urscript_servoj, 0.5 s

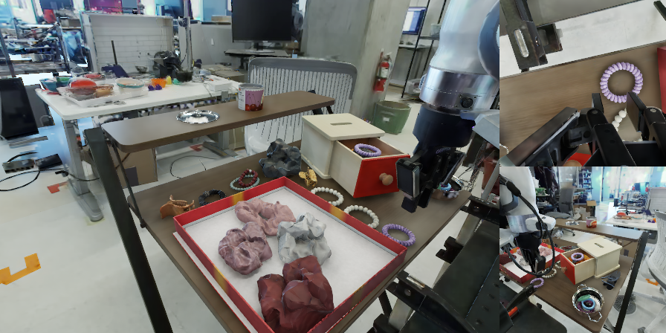R joints -11 22 2 -148 -6 172 7, 425 -54 68, 0 0 -100, 16 99 0, 30. Camera 278 428 336, 69 -55 -46, -61 -79 4
servoj([-0.1861, 0.3882, 0.0300, -2.5905, -0.1037, 2.9999, 0.1166])
rq_move(168)

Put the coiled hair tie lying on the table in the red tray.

servoj([-0.1569, 0.5448, -0.0017, -2.5434, -0.1120, 3.1151, 0.1316])
